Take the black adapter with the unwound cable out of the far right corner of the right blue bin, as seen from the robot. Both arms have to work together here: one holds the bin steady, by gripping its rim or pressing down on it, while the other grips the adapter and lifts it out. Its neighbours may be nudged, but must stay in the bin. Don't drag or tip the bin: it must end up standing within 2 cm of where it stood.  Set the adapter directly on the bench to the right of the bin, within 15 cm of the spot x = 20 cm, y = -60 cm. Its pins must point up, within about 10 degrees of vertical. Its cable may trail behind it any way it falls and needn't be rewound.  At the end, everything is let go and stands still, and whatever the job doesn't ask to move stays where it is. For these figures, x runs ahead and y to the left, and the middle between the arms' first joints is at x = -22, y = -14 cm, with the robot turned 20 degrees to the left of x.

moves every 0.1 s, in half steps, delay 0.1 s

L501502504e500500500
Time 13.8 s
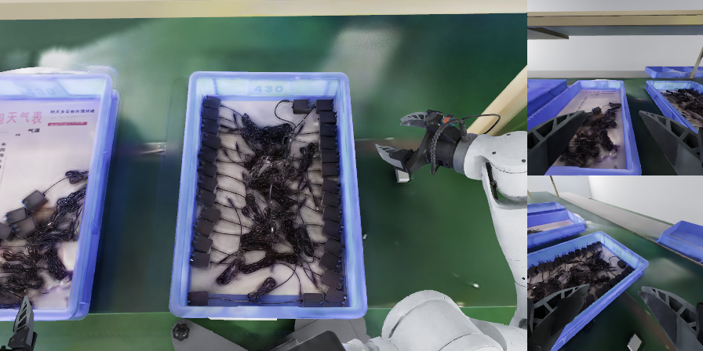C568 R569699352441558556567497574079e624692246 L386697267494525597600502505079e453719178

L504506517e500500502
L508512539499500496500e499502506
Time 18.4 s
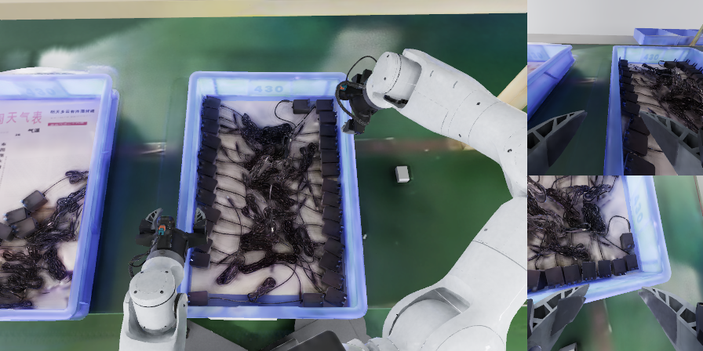C568 R554731385478594528517476596079e601636305 L454734321499555583600500501079e452723192

R474508545509486480500e419480535
R475504539508488484500e429486527
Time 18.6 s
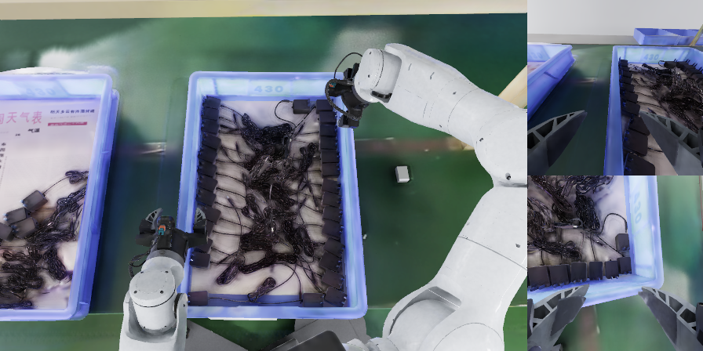C568 R552732390483594530509471595079e593633309 L454734321499555583600500501079e452723192

R477502531508488485500e444490519
R481500524507492489500e458494512
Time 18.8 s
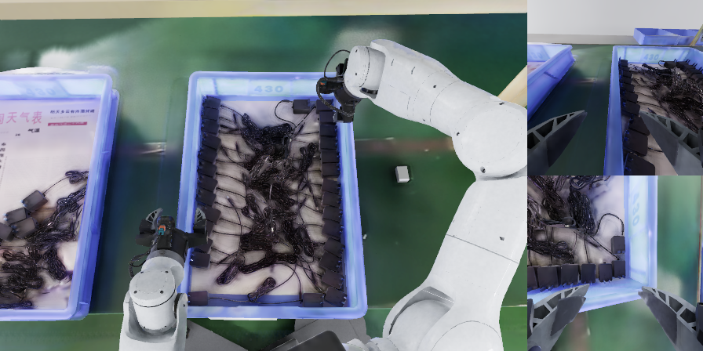C568 R549732393487594532504468595079e586632311 L454734321499555583600500501079e452723192

R486502513505496495500e475496508
R497502505e489498503
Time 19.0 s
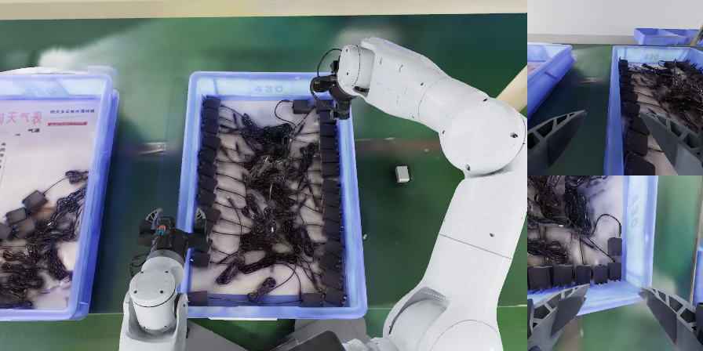C568 R547732396489593534500466594079e583631312 L454734321499555583600500501079e452723192

hold
hold
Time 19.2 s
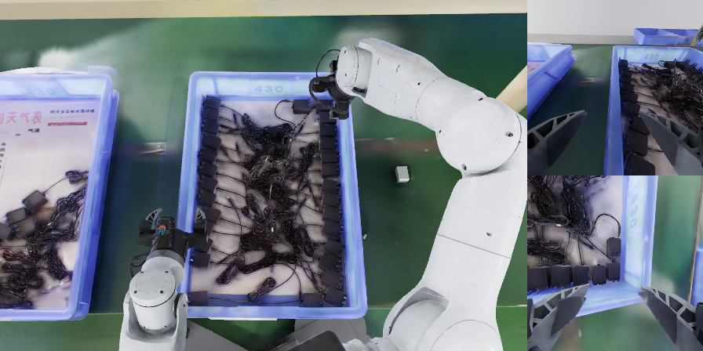C568 R547732396490593535500465594079e582631313 L454734321499555583600500501079e452723192

hold
hold
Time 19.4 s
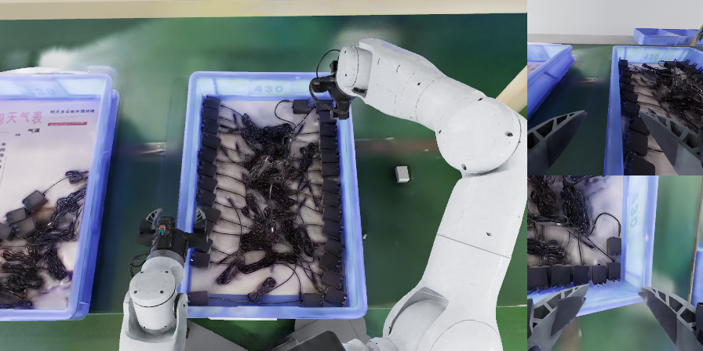C568 R547732396490593535500465594079e582631313 L454734321499555583600500501079e452723192

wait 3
R497510505498500500463 L501510502500500500469
R495522511498498500463 L501520504500500500469
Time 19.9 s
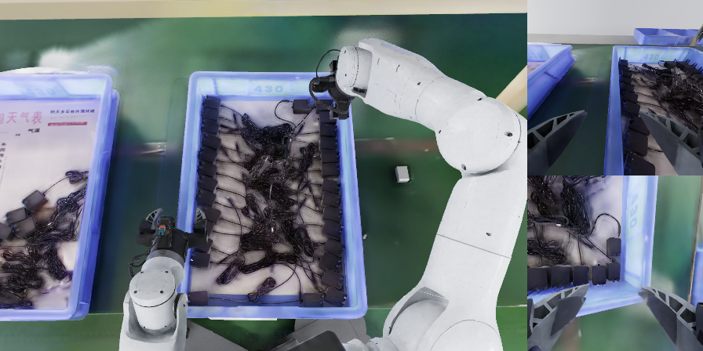C568 R547732396490593535500465594072e581632313 L455734321499555583600500501073e452723192

R497530512496498499477 L501526504500500500482
R499522506 L501518502
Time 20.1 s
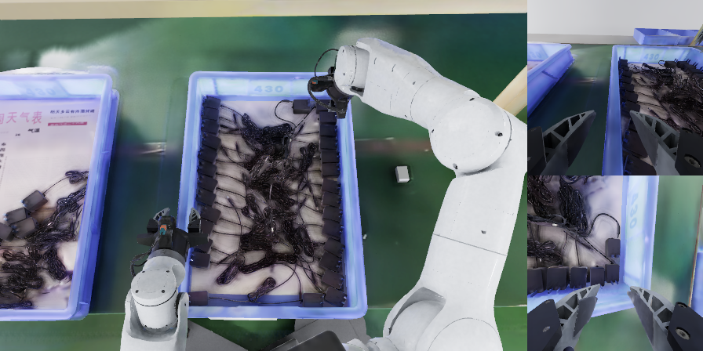C568 R546734397489593534499466594045e580633314 L455735322499555584600500501050e452723192

R498518508 L501520502e482494497
R496520509 L501522504e478492498
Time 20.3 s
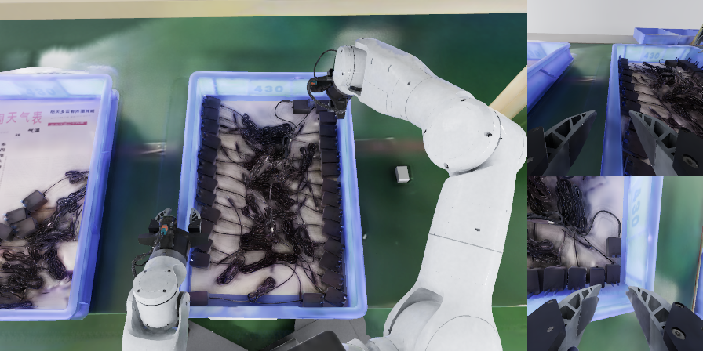C568 R546736398490594533499467594043e578635315 L455737323500555584600499501049e451722192

R498524508 L499522504
R498522508496500501500 L501518504
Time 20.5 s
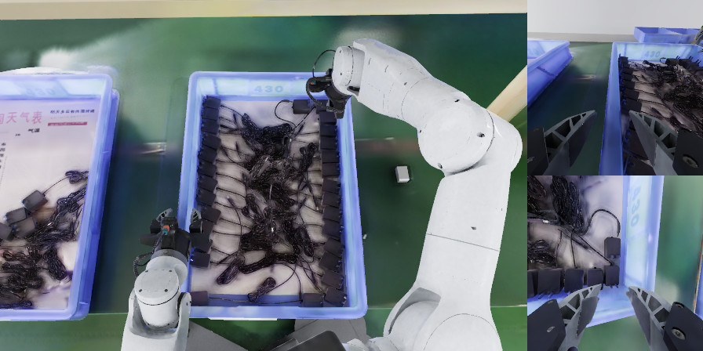C568 R546738399490594533499467594043e577637315 L455739323499555583600500501049e449722192

R498520508 L500510502500500502463
R498518508 L498504500500500502463
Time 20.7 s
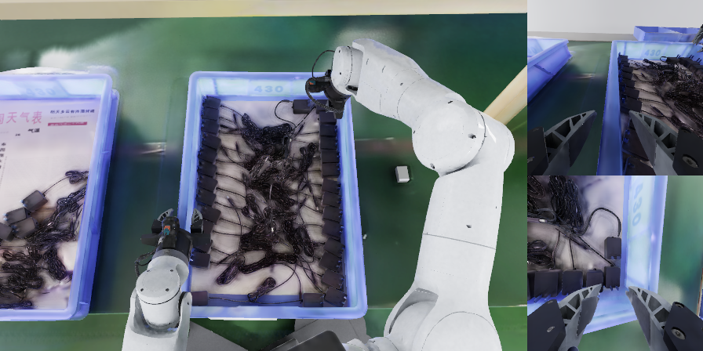C568 R546740400489594532499468595043e575639316 L455741323500555583600500501042e449722192

R497518503 L498500500500500500477
R497516505 L502502500500502498491e479492501
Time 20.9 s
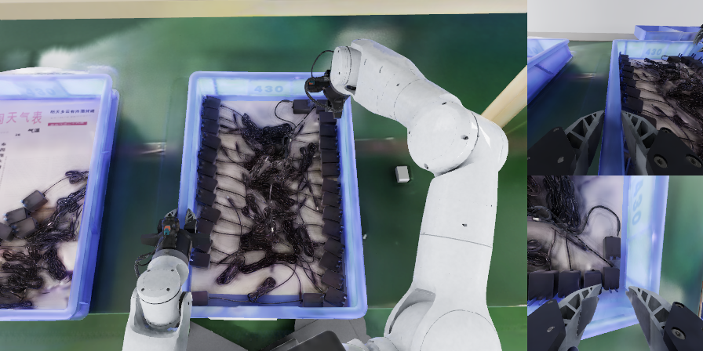C568 R545742401489594532499468595043e574640317 L455741323499555583600501501022e448721192

R499514506 L502502500500502500491e477492500
R499514504 L502500500500500502491
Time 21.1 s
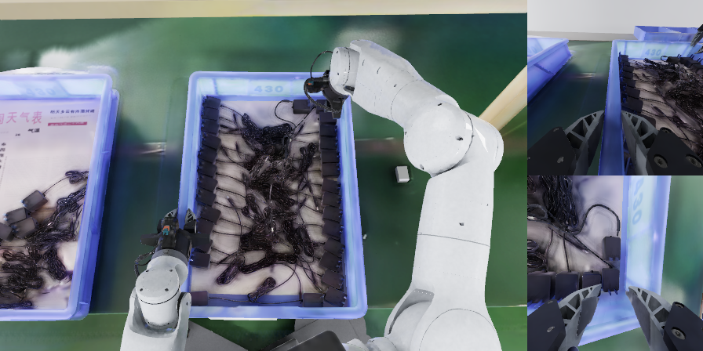C568 R545743402489594532499468595043e573642317 L455741323500555583600500501022e447721192

R500512502498500500500e481506503
R498510501e478506505
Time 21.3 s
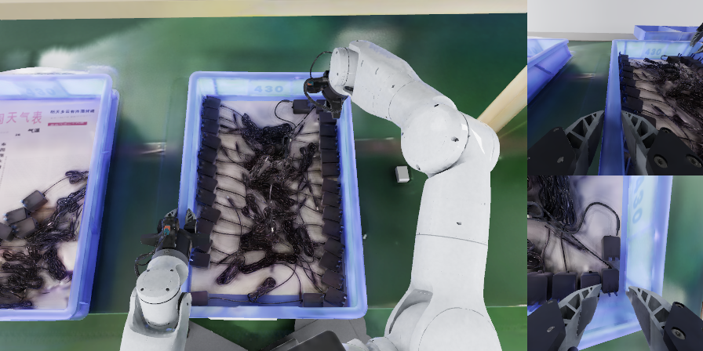C568 R545744402489594531499468595043e572643317 L455741323499555583600501501022e447721192

R503510505 Le480492499
R503510503 Le477490500
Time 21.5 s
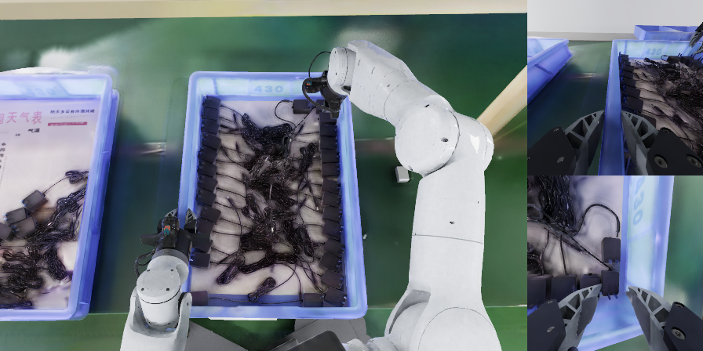C568 R544745402489594531499469595043e570643318 L455741323499556583600500501022e446721192

R501512502
R500510502498500500500
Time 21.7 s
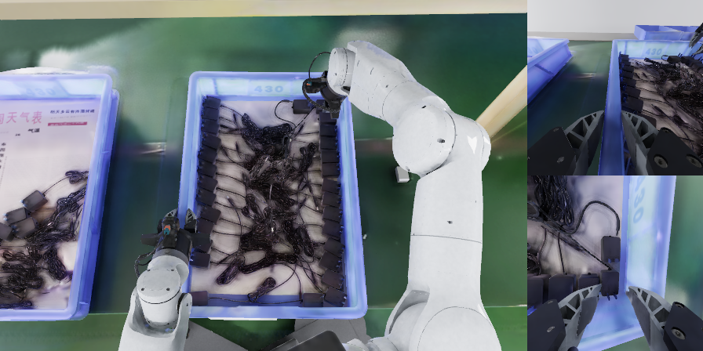C568 R545746403489594531499469595043e570644318 L455741323499556583600501501022e444720192

R500512502
R499510504
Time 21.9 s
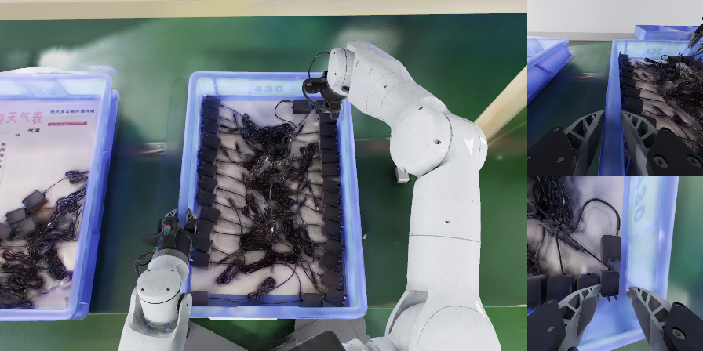C568 R545746403489595531499469595043e569645318 L455741323499556583600501501022e444720192

R499512504 Le479490501
R497510503498500500500e481512503 Le475490500
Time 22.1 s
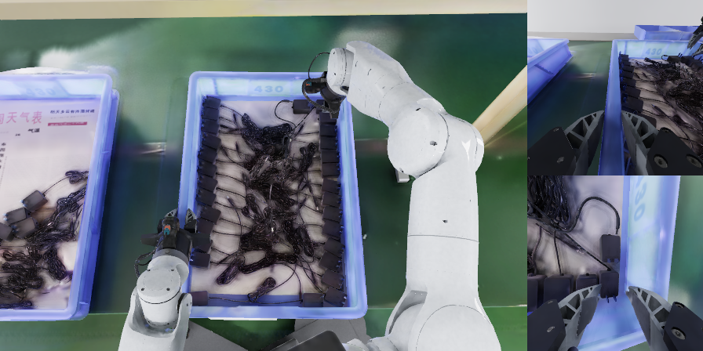C568 R544747404489595531499469595043e568646318 L455741323499556583600501501022e444720192

R498510501e481510503
R504506501
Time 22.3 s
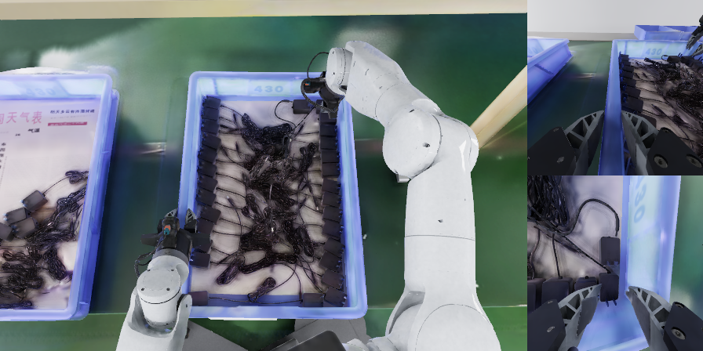C568 R544748404489595530499470595043e567647319 L455741323499556583600501501022e442719192

R504506499
hold
